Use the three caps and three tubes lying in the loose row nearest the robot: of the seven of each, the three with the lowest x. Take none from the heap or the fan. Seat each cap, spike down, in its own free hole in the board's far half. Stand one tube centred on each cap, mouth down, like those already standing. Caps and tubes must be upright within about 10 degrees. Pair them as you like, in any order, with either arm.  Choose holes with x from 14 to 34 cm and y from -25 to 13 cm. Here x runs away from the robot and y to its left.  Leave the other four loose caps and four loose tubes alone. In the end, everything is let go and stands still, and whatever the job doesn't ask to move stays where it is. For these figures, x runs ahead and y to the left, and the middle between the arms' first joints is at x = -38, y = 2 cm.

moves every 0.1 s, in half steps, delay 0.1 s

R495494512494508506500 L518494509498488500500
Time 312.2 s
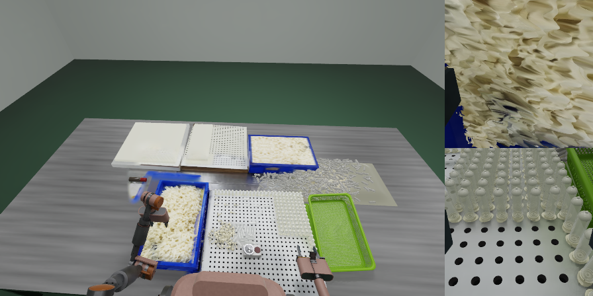C545 R612790358504538592600502495078e614762208 L409788384501600499600499493078e398767325

R489488527487518515500 L537488518498476498500
R482476545481528523500 L561482529498464496500
R478472553477534527500 L576478537496454494500
R473464565475540531500 L594476544496446494500
R467462572472544535500 L602474547496440494500e576460541
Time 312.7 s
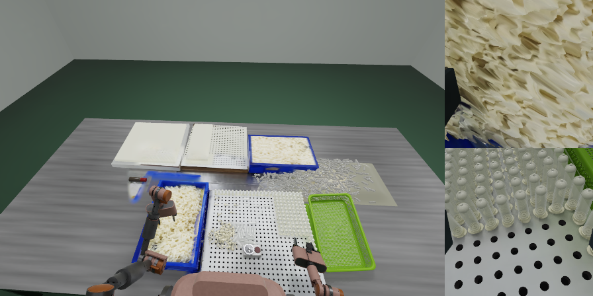C545 R609788366515555582595514472078e589773228 L421784390503600497597498526078e411763331

R460458580468550542500e385512752 L610474551494438492500e570454541
R458456586466552544500e466500762 L611474553494436494500
R460454590466548540500 L617476553494434494500
R460456590464550540500 L619480553494434492500e565446529
R456462588464550540500e516420711 L612484551494436492500e524452535
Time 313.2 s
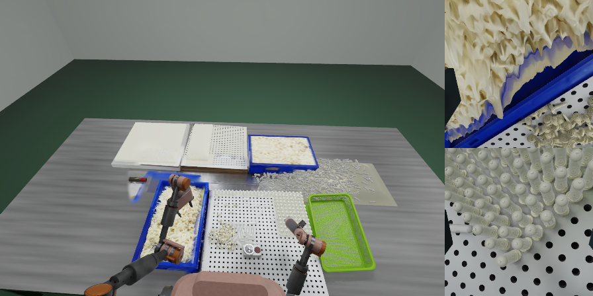C545 R600781384521584550562528427078e568773287 L448779403510599496562497579078e431752340

R460464586464548538500e521406685 L602486549494440494500
R466470580464544538500 L592490544496448496500
R465472574466544538500 L584492538496454496500e499458532
R467478564470540533500e537408604 L565494529496464498500e495464528
R471480557473534529500e552422586 L549496524498472498500
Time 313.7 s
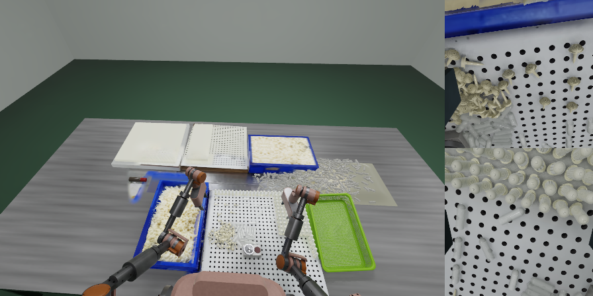C545 R590775404503599515515514402078e571750328 L473776415517599499514499599078e434741347

R484486545479524521500 L527496513498486498500
R486486537483520519500 L510498504e479490515
R491492518490510510500 Le475494513
R494494506e518494509
R500496500e516506501
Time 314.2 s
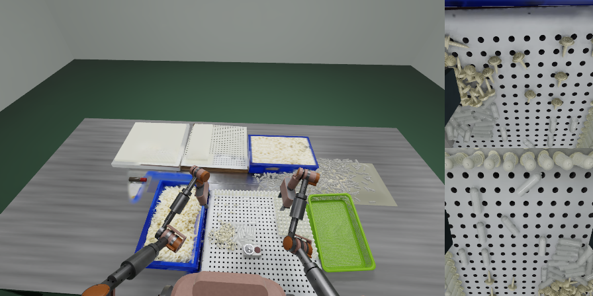C545 R585773413488599501495501400078e578736341 L477776417517598499504500600078e432737351

R504498498
hold
hold
hold
R480514495500500506483 L520512501500502494483
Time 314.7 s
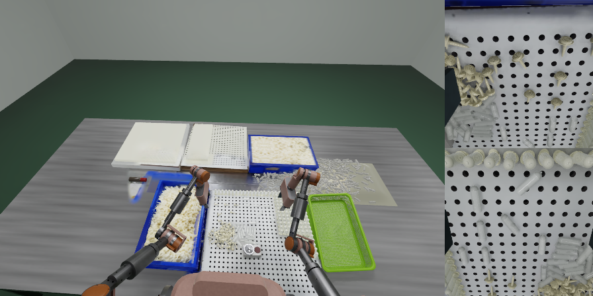C545 R585773412488599501496500400078e579738341 L477776417517598499504500600078e432737351

R461530490501498512483 L538526502501504486484
R441548481499498518476 L560542501501506478478e484516495
R425560475499498522481e500548466 L574552501501508474482e480516495
R413570472499496526475e504556460 L580560502501510470477
R413576470499494526480 L584564502499510468482
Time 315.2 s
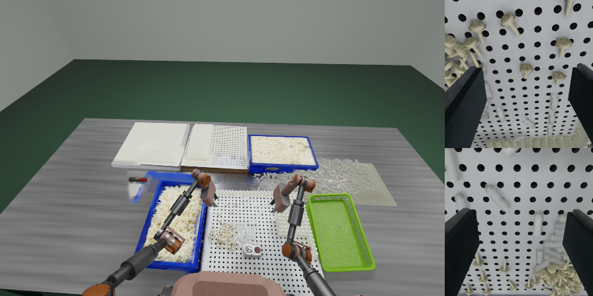C545 R571783409473596501497500400041e577744335 L491784419534594500510497599042e430740350

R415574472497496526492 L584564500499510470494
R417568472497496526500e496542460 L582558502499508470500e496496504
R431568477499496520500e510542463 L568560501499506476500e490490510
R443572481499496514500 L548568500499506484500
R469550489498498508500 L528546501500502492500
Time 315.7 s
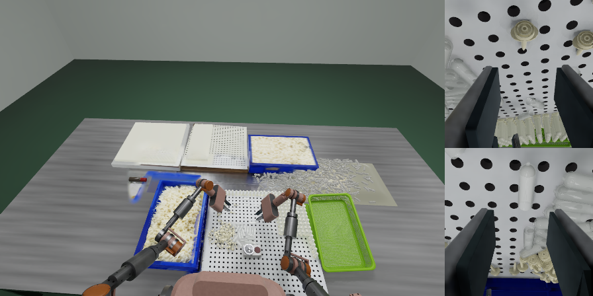C545 R552800403454589499501499400029e576755326 L511801419556582495517494598031e431741349

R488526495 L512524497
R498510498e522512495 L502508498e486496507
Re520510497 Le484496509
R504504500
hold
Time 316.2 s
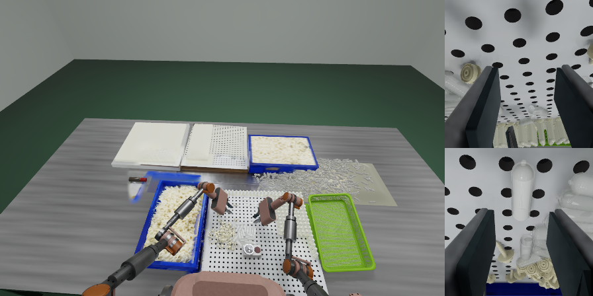C545 R549805402451587498501499400029e578757324 L514806418558581494518494598030e432740350

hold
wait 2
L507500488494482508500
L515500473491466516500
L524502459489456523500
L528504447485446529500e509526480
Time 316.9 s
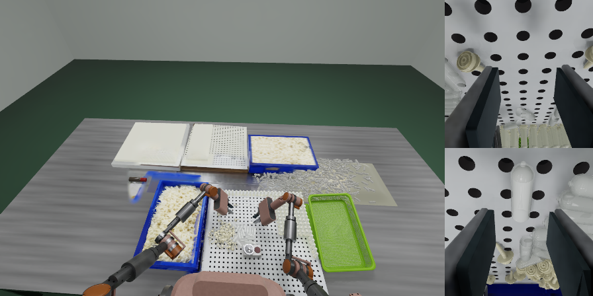C545 R549805402451587498501499400029e578758324 L515804416552585501498500600030e432743347

L530502451489454525500e516508489
L522502459491466522500
L511500479495480512500
L506500494
hold
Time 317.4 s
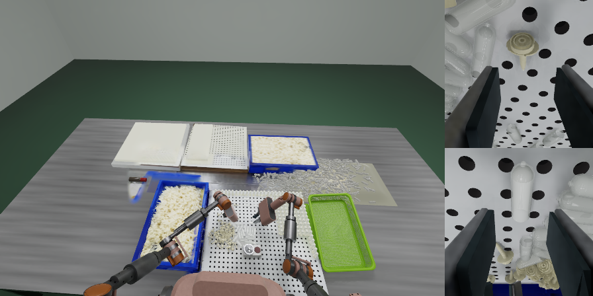C545 R549805402451587498501499400029e578758324 L520805407535593507465506594030e437746343

hold
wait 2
L510518504504502496494
L520534507510502494494
L518538505510500494500
L514534503508502494500
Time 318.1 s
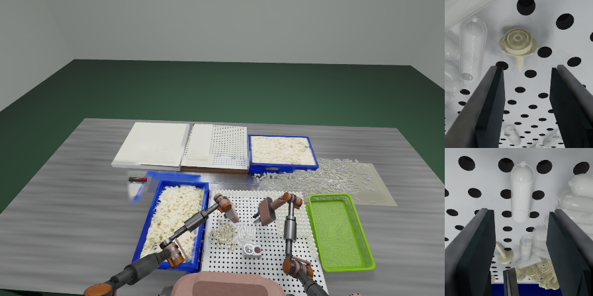C545 R549805402451587498501499400029e578758324 L523809408539592511466503594025e437748342

L506526500506502496500
L500518498504500498500
L492510494
L488502495502504500500
L488500497500506500500
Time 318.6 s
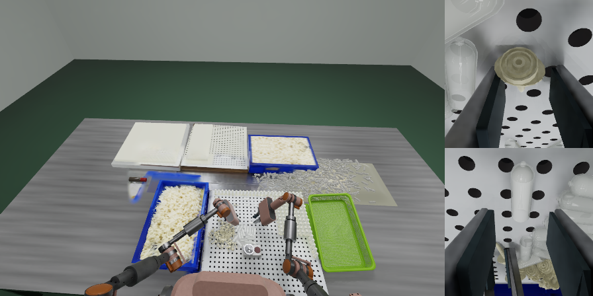C545 R549805402451587498501499400029e578758324 L523814408541590514467500594025e435752339

L488502499500506500500
L492502498
L494500500500504500500
hold
hold
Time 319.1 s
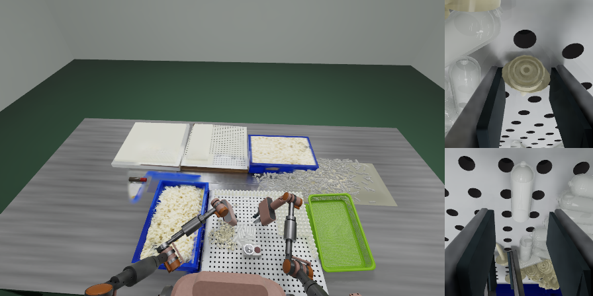C545 R549805402451587498501499400029e578758324 L522814407542590513471500596025e433753339

hold
hold
L498500498500504500500
L498500496500506500500
L498500496
L496500496
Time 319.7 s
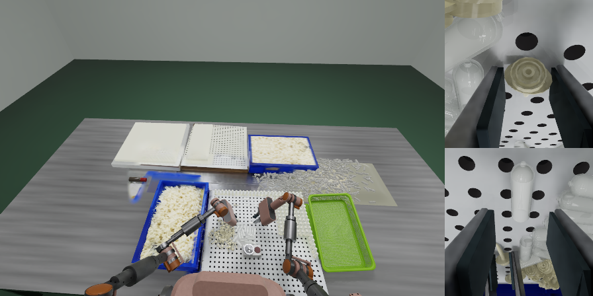C545 R549805402451587498501499400029e578758324 L521814407542590512474500596025e432753340

L494500498
L492500500e488496509
Le490496508
hold
hold
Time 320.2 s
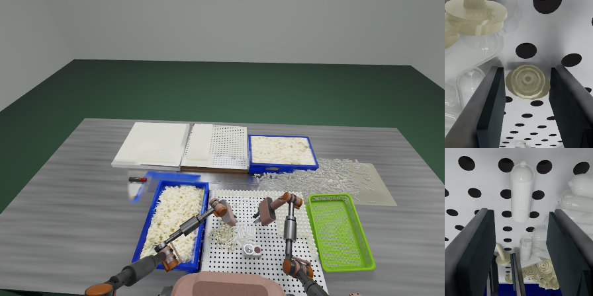C545 R549805402451587498501499400029e578758324 L520814407542590511474500597025e430753340

hold
L500500500500500500488
L500502500500500500488
L500502500500500500493
L500500500500500500493
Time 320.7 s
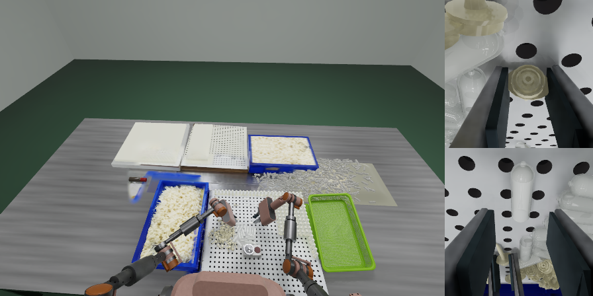C545 R549805402451587498501499400029e578758324 L520814407542590511474500597020e430753340

L502492500500500500493
L502486500
L500476500
L500468500
L498464508508510504490
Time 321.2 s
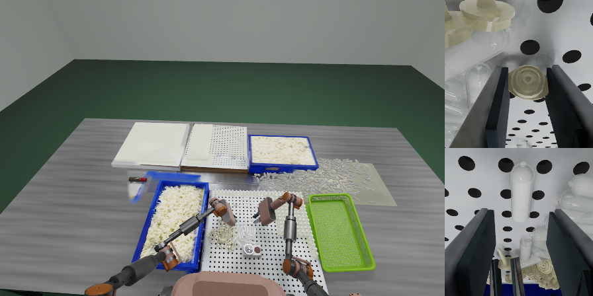C545 R549805402452587498501499400029e578758324 L519811406542590511474501597020e430752341

L497464512514520507490
L495476520521530513490
L495490524527538517490
L493496528531544521490
L489498533535550522490
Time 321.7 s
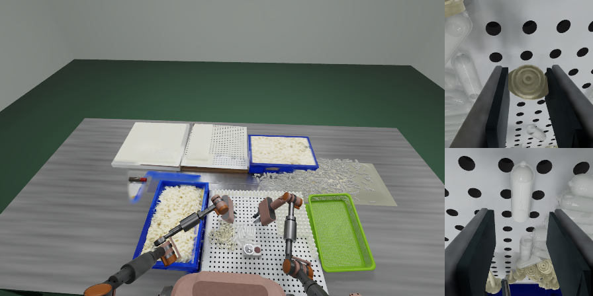C545 R549805402452587498501499400029e578758324 L519805410536592516500482598020e429747345

L488496537539554524490
L488496539541558526490
L490496541543562528490
L488496541545564530490e490510494
L486496543547566530490e485524487
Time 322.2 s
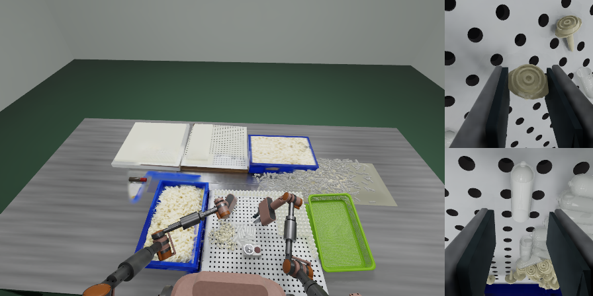C545 R549805402452587498501499400029e578758324 L516804420527590534557456569020e426743350

L490496539545564526490
L490498539545564528490
L486498541545564528490e464516494
L488496541545562528490e467524485
L490496539541558524490
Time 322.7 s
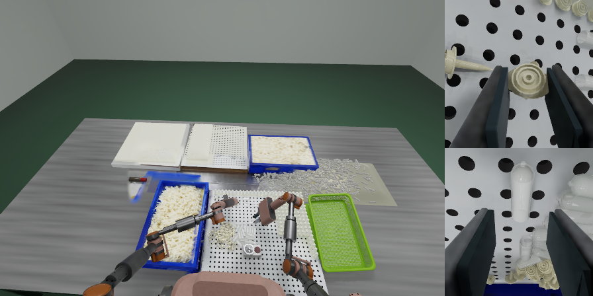C545 R549805402452587498501499400029e578758324 L513802431532578553592461501020e418745349

L489500533537556524490
L485502531535550522490e466510496
L487496531533544519490e475516489
L491498526527538515490
L493510520523532515490
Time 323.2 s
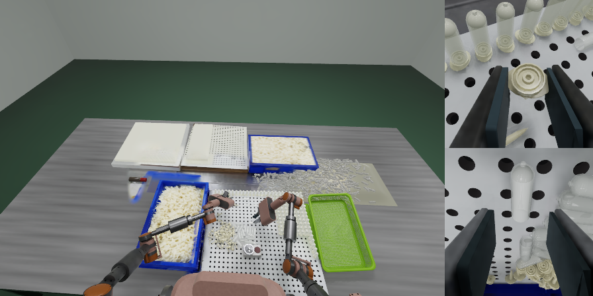C545 R549805402452587498501499400029e578758324 L511802439545567559585488449020e410747348

L493520516519526511490e495514488
L496520508510514506490e509530476
L496522502
L502514498
L502508500e519524479
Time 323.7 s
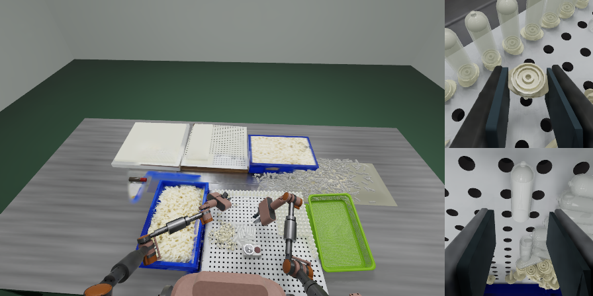C545 R549805402452587498501499400029e578758324 L510806442549564559577500436020e409749346

L502504500e517524479
L502504498
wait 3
L502500500
L502502502502498496490
L502504502e515524477
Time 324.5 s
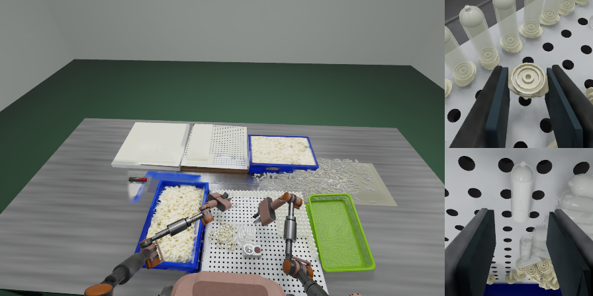C545 R549805402452587498501499400029e578758324 L510806442550563559577500436020e411753343

Re526510499 L500506502e517524477
R498516498e532516495 L502506500
R502534498 L502508500
R498536496500500498500 L500512500
R496530498 L500512500
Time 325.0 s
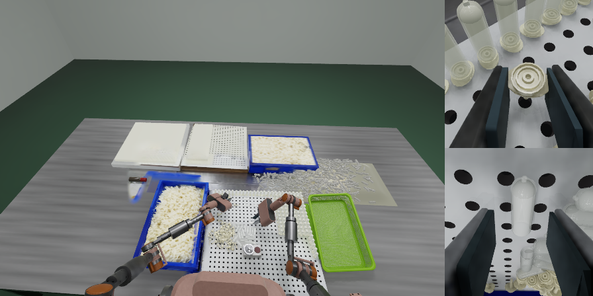C545 R549809402452588499501499400029e582759323 L511808442550562560577499436020e414756340

R496522498e526512493 L500514500
R498514498e530512495 L500516500e511512487
R502510498500500500480 L500514500e509512488
R500504498500502500480 L502510498
R500502498500502500494 L500506500500500500514
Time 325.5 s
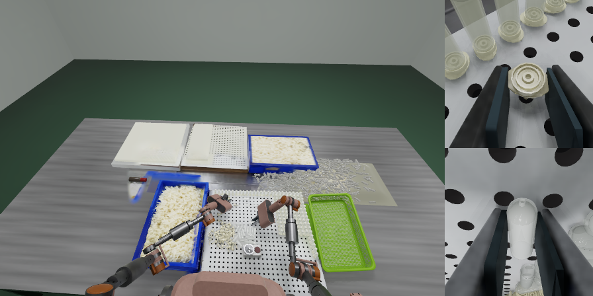C545 R548813402453588499501500400014e585761322 L511811442550562560577499436020e415757339

R498500498e522506501 L500504500500500500511
R498494500e526504503
R502490500
R498476500500500502505 L496484496
R498468498 L492470490
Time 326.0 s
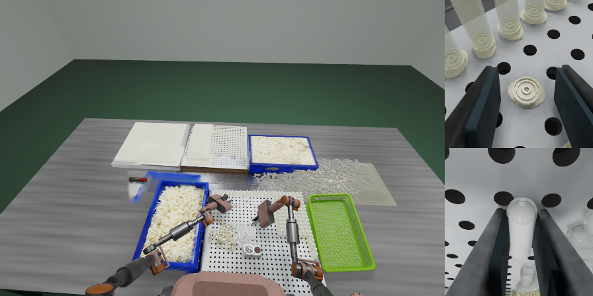C545 R549812402453588499501500400013e588762322 L510811442550562560577499436031e416758338

R490462508510492498500 L487460485496488494500
R483462517520482491500e514496509 L483460481490478490500
R475476523529470487500e516498507 L485476479481466485500
R471492527535462482500 L487490481477458481500
R464498534541458480500 L489498476473450479500
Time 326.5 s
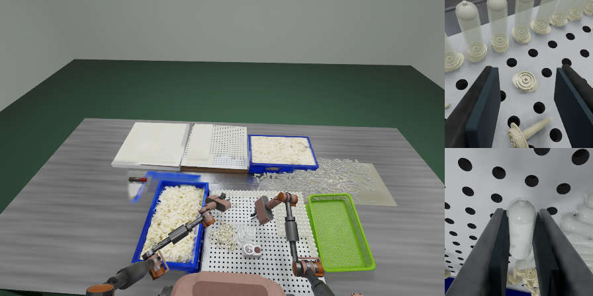C545 R545804406458591507518516403013e589761323 L507804438543565563588487453031e416762333

R458496538547454480500 L487498477471446477500e539510480
R454496540553448478500e520510493 L487496473467440476500e538500490
R452496542555444475500e528512493 L481498473465436476500
R450498542557442473500 L483494471465432472500
R450498544559442473500 L483494469463430470500e550486498
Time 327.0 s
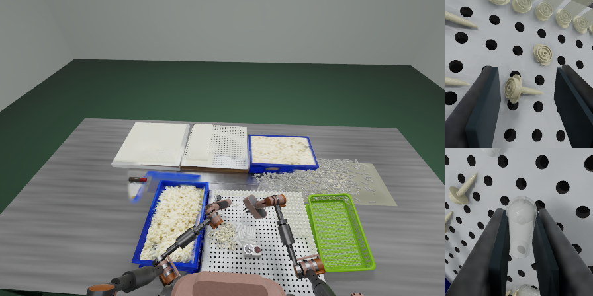C545 R535802418468589534564546439013e591763322 L501804432524576561591460514031e428764328

R446500543559440473500 L482496467461426470500e525474523
R446502543559440473500 L481496469461428472500
R450504540557442475500 L481492471461430472500
R452504538555444477500e546500506 L481494471461430470500e496468538
R456506534549448478500e545492514 L481492473463432472500e492474534
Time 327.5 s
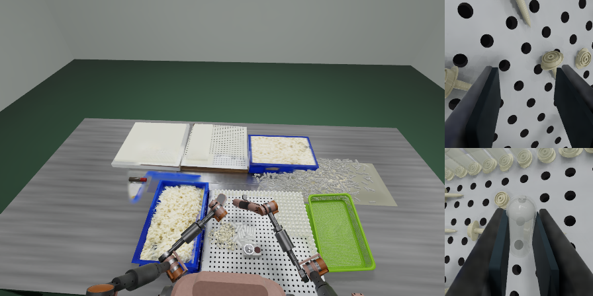C545 R522799432463569562591539512012e596765320 L497804423513590541543458580030e436759331

R459506532547452480500 L479492475465434474500
R463506530541458482500 L481494477467438476500
R469510525533462484500 L485498475467442476500e493492512
R477516519526472489500 L487496479471450477500e486496511
R485524515518482491500 L485496483477456481500
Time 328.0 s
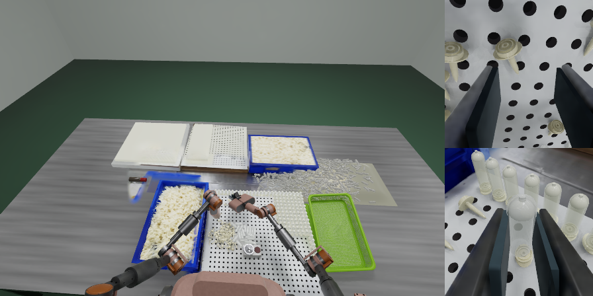C545 R512798441447550568581506559012e603762325 L492803416517597519482484597030e435755336

R492528504508492496500 L489512488481464485500
R500526498498502502500 L498526490483472487500e486506499
R504524494496504502500 L502526494490486492500e480502505
R502522494 L498518500
R502518494 L500508502
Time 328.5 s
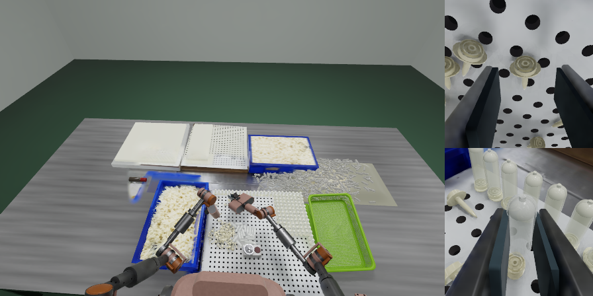C545 R511802443446548569578499562012e603760327 L490806414524596511457500590030e432755336

R502516496496504502500
R502512496
R502510494 Le488500505
R504508494 Le488500505
R504510494
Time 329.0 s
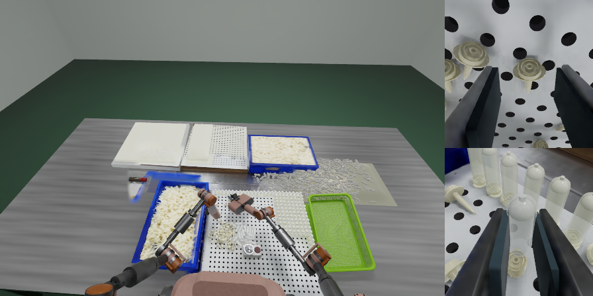C545 R511804443447548570579498562012e602761326 L491807413525596511457501590030e431755337

R502508496
R502504498
hold
hold
hold
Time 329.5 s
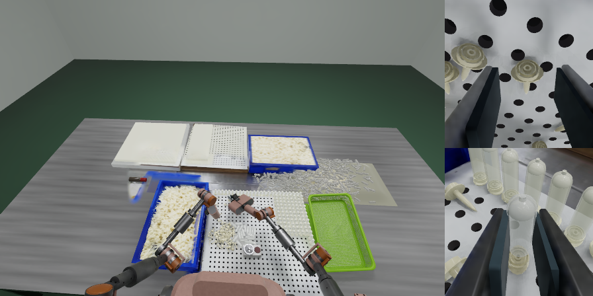C545 R511804443446548569579500561012e602761326 L490807413524596511457501590030e431755337

hold
R500506498 L504512502
R500510498500502500500 L508526504
R500510498 L506528504
R500508498500502498500 L504524502
L504516502
L504512502e488498507
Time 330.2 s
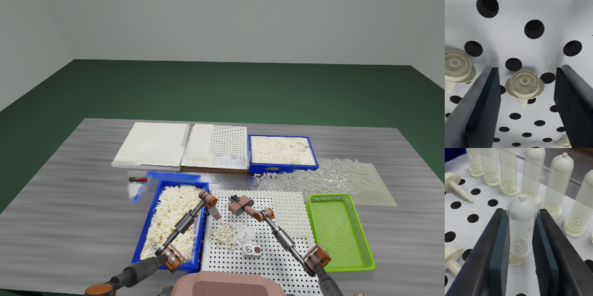C545 R512807442448549570580499560012e602762325 L491812414524596511457501590030e431755337

L502506500e486498507
hold
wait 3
R498500500
R496502500
R496504500
